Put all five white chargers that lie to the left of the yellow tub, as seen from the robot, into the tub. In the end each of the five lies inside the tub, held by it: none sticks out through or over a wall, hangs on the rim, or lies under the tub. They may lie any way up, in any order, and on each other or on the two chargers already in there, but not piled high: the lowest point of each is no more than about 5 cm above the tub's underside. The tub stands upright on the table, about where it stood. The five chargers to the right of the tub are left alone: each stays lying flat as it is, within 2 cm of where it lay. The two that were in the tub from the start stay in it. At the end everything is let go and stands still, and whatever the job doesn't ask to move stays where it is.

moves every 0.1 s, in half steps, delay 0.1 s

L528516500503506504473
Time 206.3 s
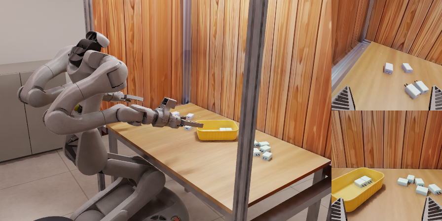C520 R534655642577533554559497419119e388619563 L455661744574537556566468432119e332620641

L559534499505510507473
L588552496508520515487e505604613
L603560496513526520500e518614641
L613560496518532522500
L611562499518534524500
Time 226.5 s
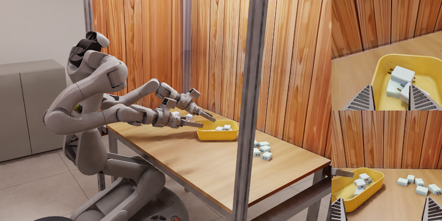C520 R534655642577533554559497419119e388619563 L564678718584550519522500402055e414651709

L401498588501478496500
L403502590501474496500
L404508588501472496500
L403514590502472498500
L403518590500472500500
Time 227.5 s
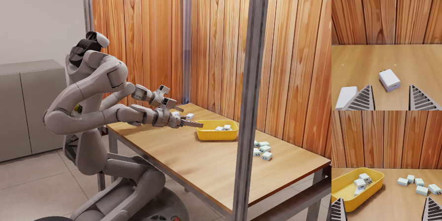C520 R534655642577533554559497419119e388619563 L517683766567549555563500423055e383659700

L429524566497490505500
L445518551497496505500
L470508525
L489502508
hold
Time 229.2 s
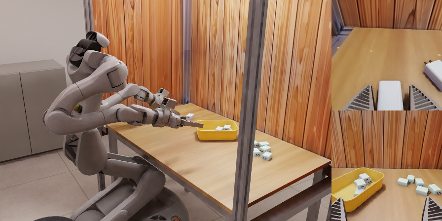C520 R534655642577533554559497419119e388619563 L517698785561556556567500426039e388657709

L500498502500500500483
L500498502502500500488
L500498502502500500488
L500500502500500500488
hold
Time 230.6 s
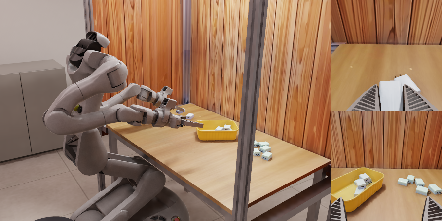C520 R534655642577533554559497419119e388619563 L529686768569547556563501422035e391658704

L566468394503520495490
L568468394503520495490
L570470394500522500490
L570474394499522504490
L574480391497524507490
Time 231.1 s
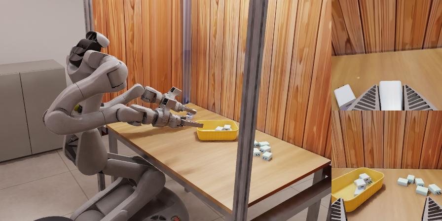C520 R534655642577533554559497419119e388619563 L545679741578546542547501412035e400657702

L575482387495522509490
L572492392494520511490
L572500392492518513490
L557528414494514513490
L544546432494510513490
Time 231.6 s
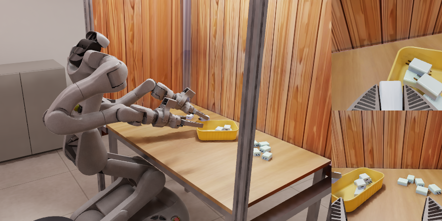C520 R534655642577533554559497419119e388619563 L561681715578556527532501405035e416653701

L525560464496504511490
L515556477497502509490
L506548489497502507490e506494515
L503536493e503494520
L501518506500500502514
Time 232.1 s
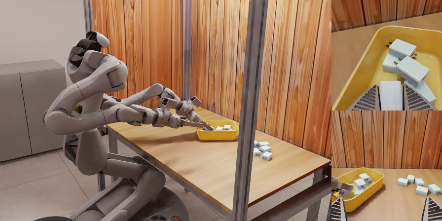C520 R534655642577533554559497419119e388619563 L564694710574563523530500404035e422650701

L500506502500500502514
L502498498500500500512
hold
hold
hold
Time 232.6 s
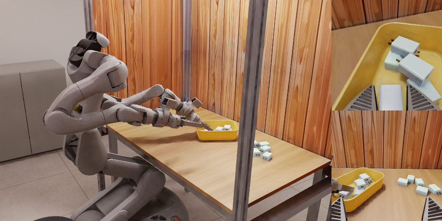C520 R534655642577533554559497419119e388619563 L564695710574563523530501405047e421650702

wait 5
L497460507501500496500
L494420511503500491500
L470416555504486489518
L448434593504472489518
L433470614505460491510
L428494619503452493500e463520469
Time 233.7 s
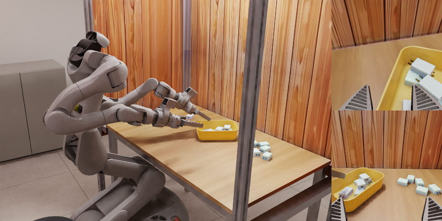C520 R534655642577533554559497419119e388619563 L555679729572555542549501413063e418653698

L426512619502448498500e479512467
L428516619500448500500
L429526616496452503500
L431530612492456503500
L444526592493472505500
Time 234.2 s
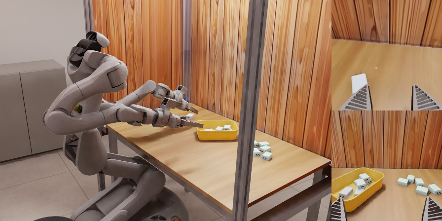C520 R534655642577533554559497419119e388619563 L538684756550557565579500439063e415655692

L461518571495488505500
L480510540
L494500515
L501496504
L501498504
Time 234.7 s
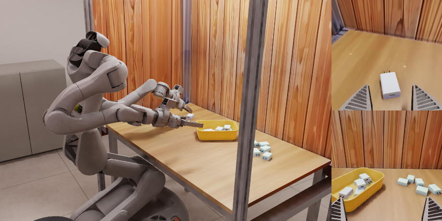C520 R534655642577533554559497419119e388619563 L533686765546559566582501443063e417654694

L501498504
L499498504
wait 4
L513512516498500500500
L526524534494498503500
L531534540494498503500
L534532535494500503500
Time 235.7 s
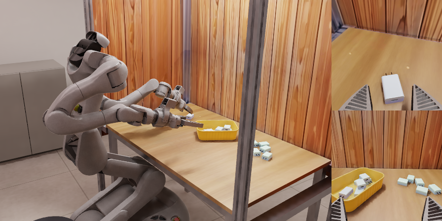C520 R534655642577533554559497419119e388619563 L537690770544562565583500443063e419652697

L525534530
L520528527
L513524520
L509520517
L506512509500500500460e497496519
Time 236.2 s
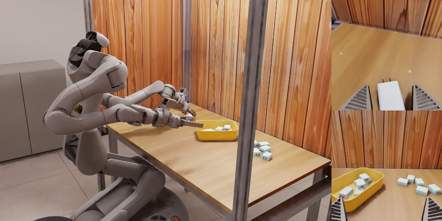C520 R534655642577533554559497419119e388619563 L541697776544563564582500443063e423650703

L501506504500500500460e496498515
L498500502502500500476
L498500500500500500488
L500502498500500500488
L500502498500500502488
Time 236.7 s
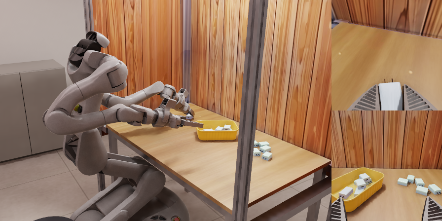C520 R534655642577533554559497419119e388619563 L541698777544563564582499443035e422649705

hold
hold
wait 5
L505470483504500497490
L513440466505500495490
L529428429507510493490
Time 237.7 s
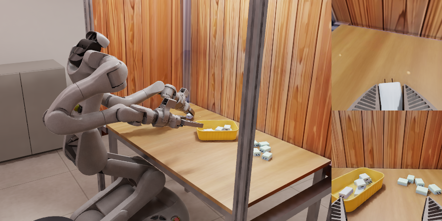C520 R534655642577533554559497419119e388619563 L544690771546561565581500442035e423650702

L539432401507520493490
L541448386505528493490
L543458384503532495490
L542472380502534498490
L545478375500536500490
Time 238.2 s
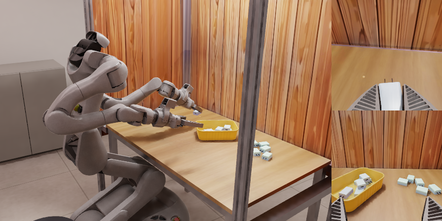C520 R534655642577533554559497419119e388619563 L554679744562556554566500425035e423650698

L544492378498536502490
L546496379497534505490
L540510396497526505490
L538524407497520505490e524484512
L526540435497510505490e516488514
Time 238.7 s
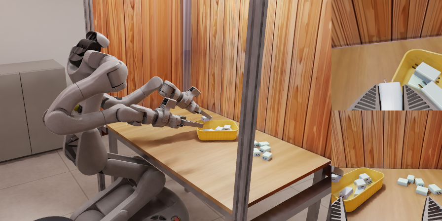C520 R534655642577533554559497419119e388619563 L564681714572560535543500410035e425649698

L516548471499502504490
L508544487497500505490
L505536493
L506516497498500500514
L502506500500500500514
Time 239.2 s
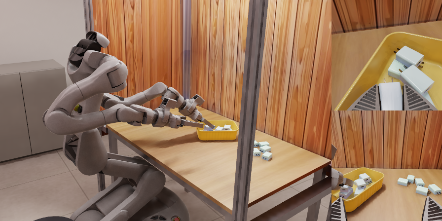C520 R534655642577533554559497419119e388619563 L566691710570563533542501409036e427648699

L502498500500500500512
hold
hold
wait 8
L489468496
L480436491500500498500
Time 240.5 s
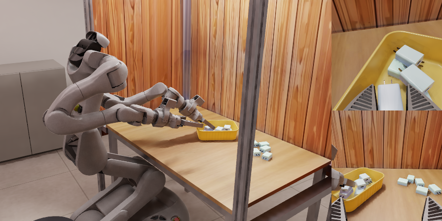C520 R534655642577533554559497419119e388619563 L565689711570563534543501410047e425649698

L453422473505500483540
L427426461510500472540
L424454465509500478526
L436472478506500487508
L466486487503500493500
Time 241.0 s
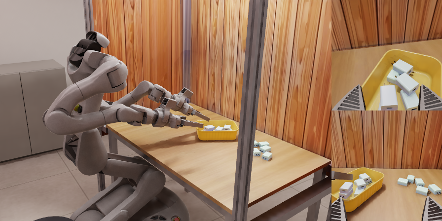C520 R534655642577533554559497419119e388619563 L552672704579549537542500409088e413655695

L485498496
hold
hold
hold
hold
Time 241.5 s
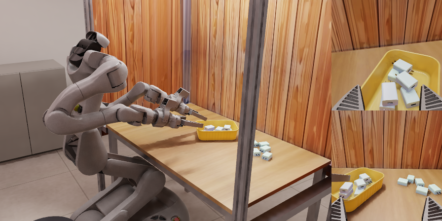C520 R534655642577533554559497419119e388619563 L551672704579549537542500409089e409656694

hold
hold
hold
hold
hold
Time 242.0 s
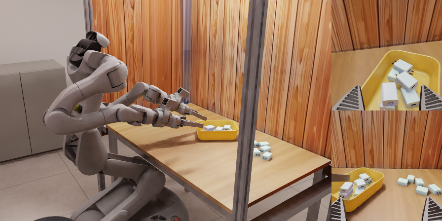C520 R534655642577533554559497419119e388619563 L550672704579549537542500409089e409657694

hold
hold
hold
hold
hold
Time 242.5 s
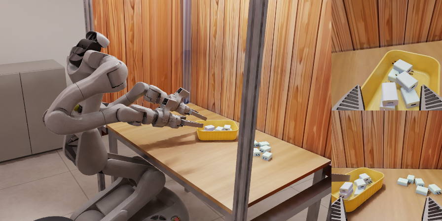C520 R534655642577533554559497419119e388619563 L550672703579549537542500409089e409657694

done
